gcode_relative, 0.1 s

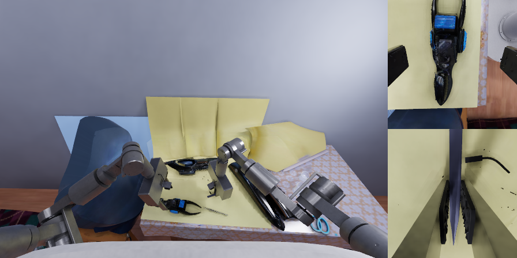R 503 -113 11, 0 0 -100, 94 33 0, 10. L 424 127 123, -3 -27 -96, -99 10 0, 94. Base. Camera 57 0 841, 76 1 -65, 0 -100 -1

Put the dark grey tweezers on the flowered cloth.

T1 G91 G1 X-2.2 Y-0.3 Z3.6 A-0.2 B0.1 C0.4 S0.0
